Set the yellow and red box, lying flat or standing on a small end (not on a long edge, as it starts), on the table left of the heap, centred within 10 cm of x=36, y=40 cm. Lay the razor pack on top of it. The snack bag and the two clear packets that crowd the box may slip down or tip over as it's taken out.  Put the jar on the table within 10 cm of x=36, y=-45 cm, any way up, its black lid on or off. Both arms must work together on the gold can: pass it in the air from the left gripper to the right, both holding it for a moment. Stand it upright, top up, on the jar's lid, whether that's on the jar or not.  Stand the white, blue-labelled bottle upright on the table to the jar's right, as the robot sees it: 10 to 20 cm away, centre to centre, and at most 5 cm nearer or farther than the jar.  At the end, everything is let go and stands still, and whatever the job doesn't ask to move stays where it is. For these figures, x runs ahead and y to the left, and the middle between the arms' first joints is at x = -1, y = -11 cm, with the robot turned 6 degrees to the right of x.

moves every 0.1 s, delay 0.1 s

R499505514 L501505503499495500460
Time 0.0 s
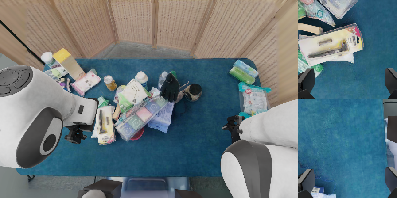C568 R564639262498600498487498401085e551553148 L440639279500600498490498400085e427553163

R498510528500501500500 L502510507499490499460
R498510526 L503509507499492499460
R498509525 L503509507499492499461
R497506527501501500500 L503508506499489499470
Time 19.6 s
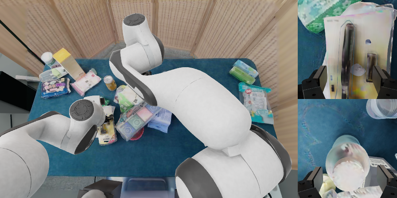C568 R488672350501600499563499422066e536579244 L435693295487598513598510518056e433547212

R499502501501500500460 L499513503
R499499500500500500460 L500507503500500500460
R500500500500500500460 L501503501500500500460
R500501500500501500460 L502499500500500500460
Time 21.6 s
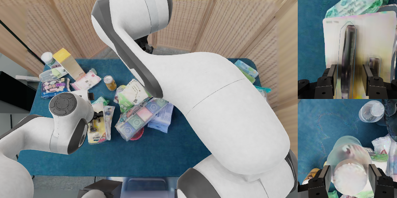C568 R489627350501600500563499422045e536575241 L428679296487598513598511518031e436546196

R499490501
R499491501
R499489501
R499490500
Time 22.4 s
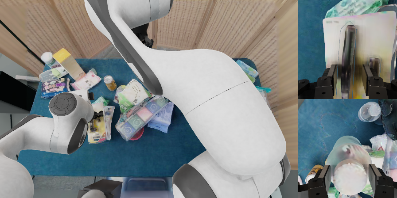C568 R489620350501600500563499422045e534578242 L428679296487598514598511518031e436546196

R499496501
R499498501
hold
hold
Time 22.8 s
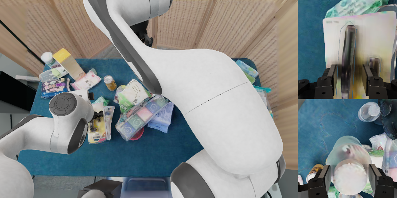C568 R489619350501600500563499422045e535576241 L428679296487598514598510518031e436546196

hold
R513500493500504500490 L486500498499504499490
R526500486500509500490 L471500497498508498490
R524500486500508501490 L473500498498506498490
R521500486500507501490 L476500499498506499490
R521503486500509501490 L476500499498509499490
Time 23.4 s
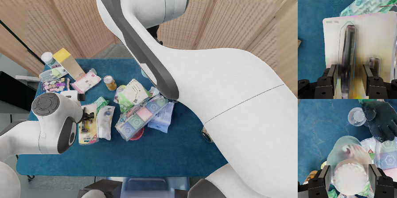C568 R498618346501600500553499415045e541567234 L418679295490599512599509508031e433546197

R531502482501511501490 L463499498497510498490
R523498486501507501490 L473499498498506498490
R519501486500507500490 L479500499498506499490
R521504486500509500490 L475500498498509499490
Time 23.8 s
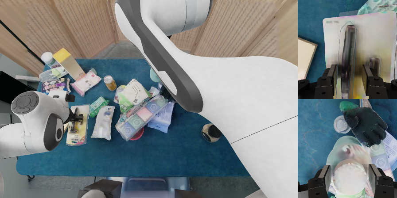C568 R508618340501600500542499409045e545559225 L407679294493599510600508496031e430546198

R533502482501511501490 L462500497497510498490
R523498485501507501490 L473499499498506498490
R519500486500507501490 L478499500498506498490
R522503487500509501490 L475500498497509499490
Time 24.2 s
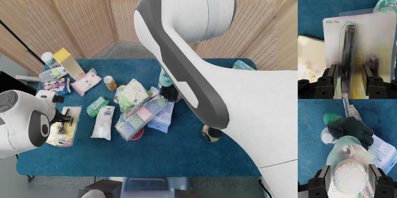C568 R519618334501600500530499405045e548554216 L395679293496600508599505485031e427546201

R533502482501511501490 L462500497497510498490
R522499486501508501490 L474500499498506499490
R517501486500507500490 L479502500498506498490
R522503487500509500490 L476504498497509499490
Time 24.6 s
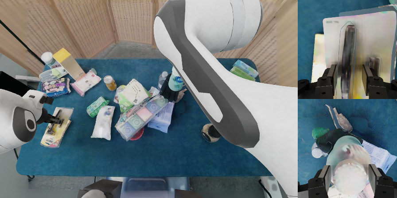C568 R529618328501600500518500402045e551551209 L383679292498600505596503473031e424547206

R534502482500511500490 L463505497497509498490
R523499486501507501490 L475503498498506499490
R517502487501506501490 L490513500499503499490
R522505486501508500490 L496525501499503499490
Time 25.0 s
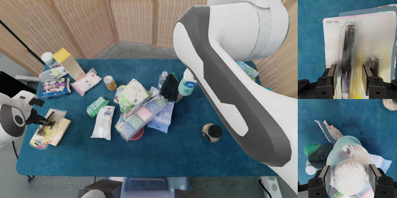C568 R540619322501600500506500400045e553549202 L373682292500600502593501464031e420548213

R533505481500510500490 L490534500
R522502487501506501490 L491523501
R517505489501505501490 L497514501
R522508486500507500490 L501515501
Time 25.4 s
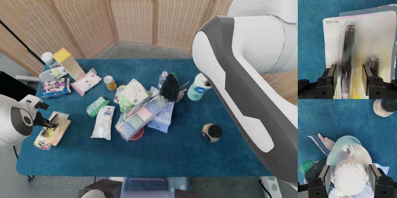C568 R550620317500600500495500400045e554547196 L370692291501600501593500463031e417551222

R533509481500509500490 L501523500
R522504487501505500490 L500518501
R518506488501505500490 L500509501
R522508486500506500490 L499506501
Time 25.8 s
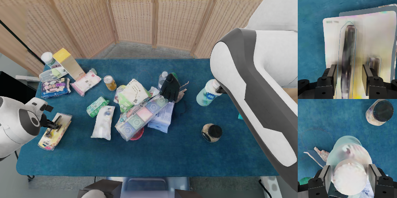C568 R560623311500600500485500401045e555547191 L370700291501600502593500463031e415553227

R533510482500507500490 L500511500
R522506488501505500490 L500509501
R518506489501505500490 L500504501
R522508486501506500490 L499501501
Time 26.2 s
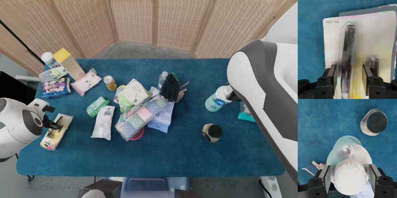C568 R571626305500600500476500403045e556546187 L370703291501600502593500463031e414555230

R533510481500507500490 L500504500
R522507488501505500490 L500504500
R518506490500505500490 L500501501500501500524
R522508487500506500490 L500500501500501500524
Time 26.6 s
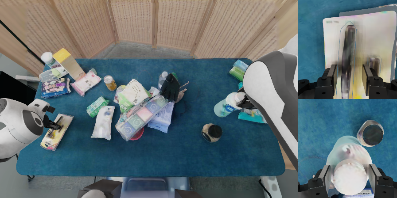C568 R581629300500600500468500405045e556546183 L370704291501600502593500462031e414555230

R533510481500507500490 L500500501500501500524
R522506487501504499490 L500500500500500500515
R518506489501504499490 L499500500500500500506
R522507487501506500490
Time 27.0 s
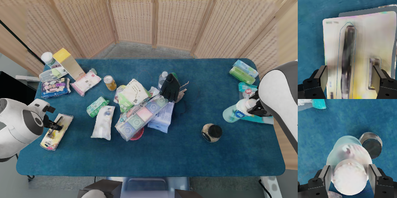C568 R591632294501600500460500408045e557546181 L370704291501600502593500462054e414555230

R532510481501508500490
R522507487500505500490
R517507489500504500490
R522508488500506500490
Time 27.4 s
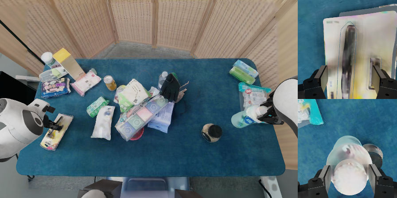C568 R601635288500600500452500412045e558546179 L370704291501600502592500462054e414555230

R533511482500508500490
R522508488501505499490
R514515493501503499490
R514523492500504500490
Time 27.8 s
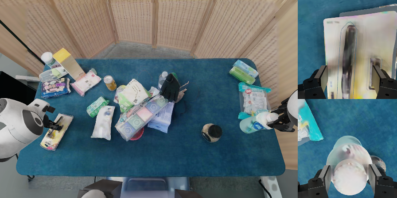C568 R611638283501600500445500416045e559546179 L370704291501600502592500462054e414555230

R521531488500505500490
R515519494
R503520499
R499527500
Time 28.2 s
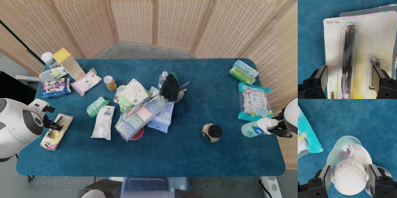C568 R617648279500600500442500419045e560546182 L370704291501600502592500462054e414555230

R501539499
R502528500500501500490
R500519501
R500516501
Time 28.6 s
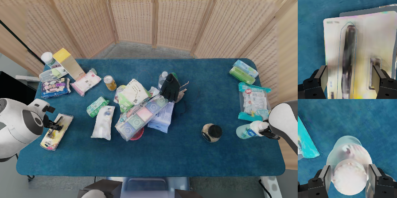C568 R617660279501600499441500419045e562547187 L370704291501600502592500462054e414555230

R500521500
R500519500
R499511500
R499509500
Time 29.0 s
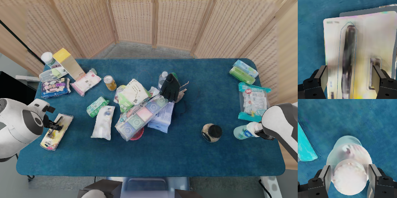C568 R617667279501600499441500419045e563547191 L370704291501600502592500462054e414555230

R500509500
R500509501
R500507500
R499507500
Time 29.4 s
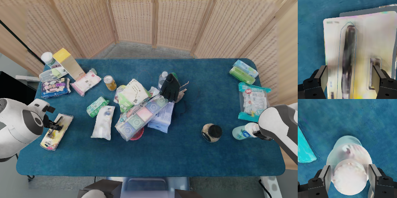C568 R618670279501600499441500419045e564547192 L370704291501600502592500462054e414555230

R499507500
R500505500501500500530
R500502501501500500530
R499500500501501501530
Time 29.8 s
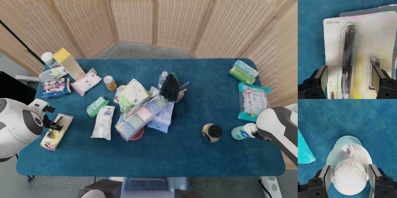C568 R618672279501600500441500419052e564547193 L370704291501600502592500462054e414555230

R499500499500501501523
R499500499500500500514
R499500499500500500506
hold
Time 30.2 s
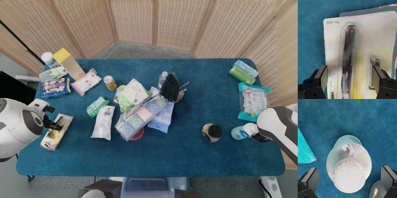C568 R618672279501600500441500419075e564547193 L370704291501600502592500462054e414555230

hold
hold
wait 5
R500485500 L501484500
R500469500 L501469500
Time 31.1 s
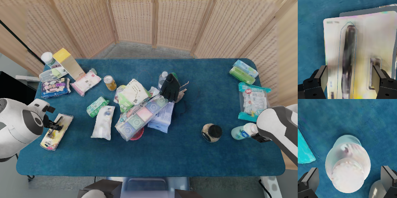C568 R617671279500600500441501419075e563547191 L370703292501600501592500462054e415554227

R494452501500500501500 L509453507500504500500
R488449503501500502500 L516451512500508500500
R478466507502499504500 L524467519499510500521
R471481509503500506500 L525481520499511500521
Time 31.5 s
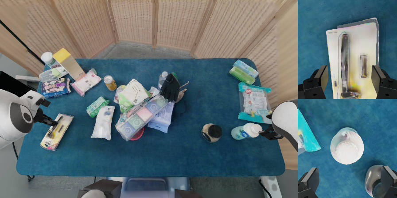C568 R612651281497600503441501419075e560546182 L376684297501600502588500453058e420549217

R470491509503500506500 L525490521500511500517
R481492506502500503500 L515493514500507500508
R479494505502500504500 L515491513500507500500
R472499508503500505500 L519490516500510500500
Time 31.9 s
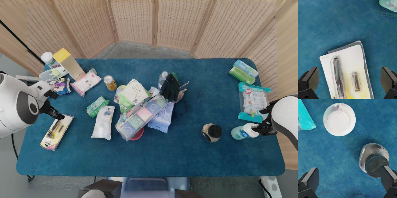C568 R603648284491599507441500420075e558546178 L383681303501600501581500442075e422549216

R464500512505499506500 L529488524500512500500
R477499508504500504500 L519492516500508500500
R479499506503500504500 L514493514500508500500
R474499508503500505500 L518493516500510500500
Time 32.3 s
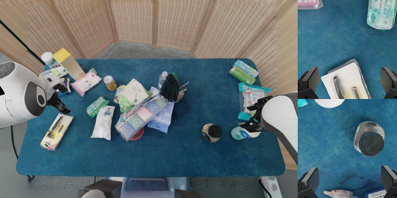C568 R591648288484598512441500419075e557546176 L392677310500600501572500431075e424549218

R464498512505500506500 L528489524500512500500
R477499507503500504500 L519493517499508499500
R480500507503500504500 L514494514499508499500
R473499509504500506500 L518493518500510500500
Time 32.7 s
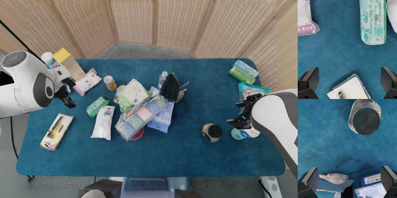C568 R580647291477596517441500419075e557546175 L400674318501600500561500421075e425550220

R464499512505500507500 L530490525500512500500
R477499507503500504500 L520494516500508500500
R480499507503500504500 L514496515500507499500
R473498510504500505500 L518497518500510500500
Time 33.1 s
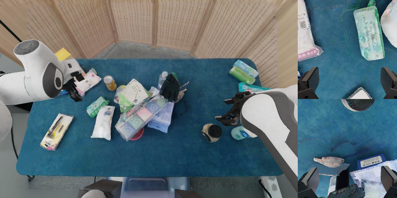C568 R569647295470593522440500420075e557546174 L409671325500600500550500413075e427551224

R463499512505499506500 L530496525500512500500
R476500507503500504500 L521498517499508500500
R480499507503500504500 L515499515500507499500
R475498510504500505500 L518500519500510499500
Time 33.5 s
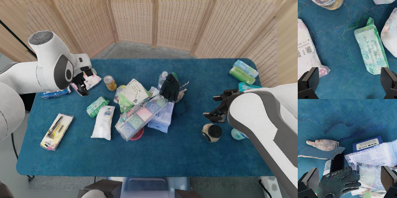C568 R558646299464589527441500420075e557546175 L418670333500600500537500407075e428553229

R464498512505500506500 L530501526500512499500
R476501508503500504500 L521502517499507500500
R479500508503500504500 L515502516500506500500
R474499511504500505500 L518504518500509500500
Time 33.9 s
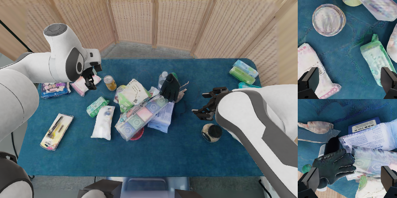C568 R546646302458585531440500420075e557546176 L427670341500600499525500403075e430556235

R464498514505499506500 L529507525500511499500
R477501509503499504500 L520506517500507500500
R479500509503500504500 L512503513500505500500
R473498511504500505500 L511502512500506500500
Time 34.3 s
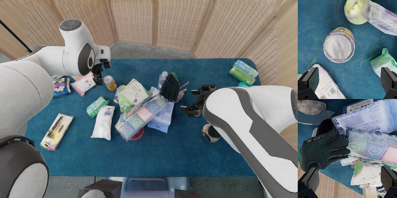C568 R535645306452580536441500420075e557546179 L435673348500600500514500401075e432559241

R462498513505500506500 L519505517500508499500
R477501510503500504500 L513505511500505499500
R481500509504500504500 L503501503
R474498511504500506500 L498498499
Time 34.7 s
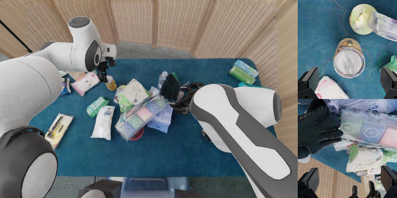C568 R524644310446574540441500420075e556546182 L440675353500600500507500400075e432562245

R463498513505500507500
R476501510503500503500 L502500499
R480499510504500504500
R473497511504499505500
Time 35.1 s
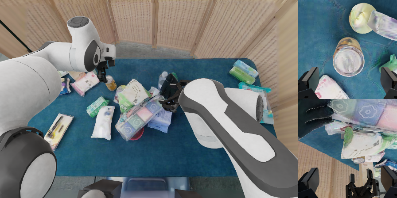C568 R513644314441568544440500420075e554546187 L441674352500600500507499400075e432562245

R462498513505499507500
R476501510503500503500
R480499510504501504500
R476497510504500505500
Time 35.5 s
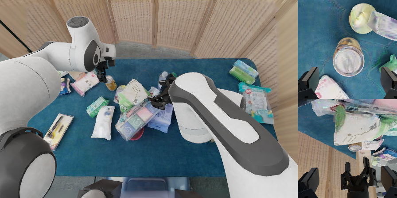C568 R502643317437561547440500420075e551547192 L441674352501600500507500400075e432561244

R469499511504500505500
R476502510503500503500
R489499506502500502500
R491498505502500502500
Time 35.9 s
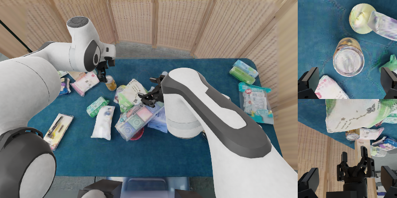C568 R492643320433556549440500420075e549548196 L441674352501600500507500400075e432561244

R489499505502500502500
R487500505502500503500
R490501504
R493499504501499501500
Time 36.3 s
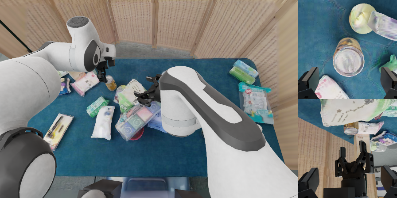C568 R488643322432553551440500420075e548548198 L441674352501600500507500400075e432561244

R492498504502499501500
R491501504
R492501504501500502500
R494500504
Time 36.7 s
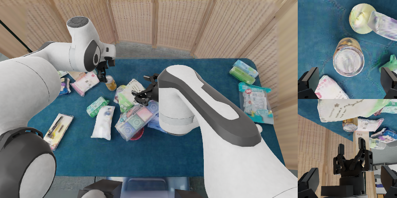C568 R485642323431551551441500419075e547548199 L441674352501600500507500400075e432561244

R497499502
hold
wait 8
L499512500
L497525501
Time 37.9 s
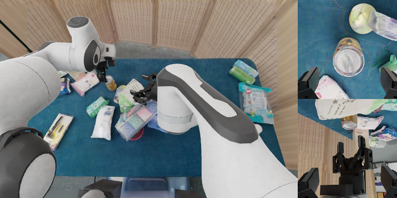C568 R484642323430550551441500419075e547548200 L440675352501600500507500400075e432562246

L497532502
L497529502
L499519501
L499517501
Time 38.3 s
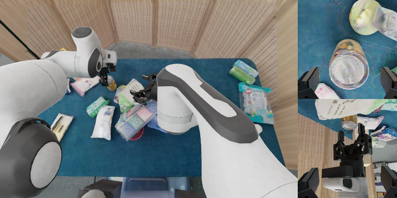C568 R484642323430550551441500419075e547548200 L440687352501600500507499400075e432566250

L499518502
L499520501
L499511501500500501460
L499503501500500501460
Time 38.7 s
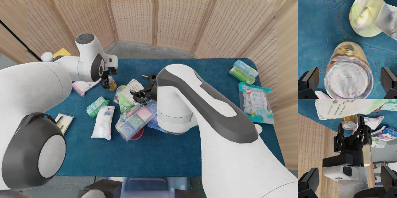C568 R484642323430550551441500419075e547548200 L440694352501600500507499400071e432568252

L499498501500500501460
L499499500500500501460
L499500500500500501460
L499501500500500501460
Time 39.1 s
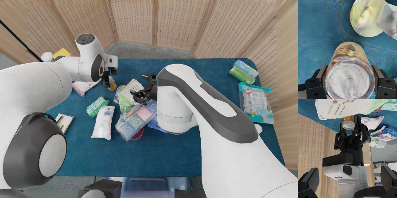C568 R484642323430550551441500419075e547548200 L440693352501600500506500400050e432568252

L499500500500500501460
L499500500500500501460
L499490500
L499480500500501500490
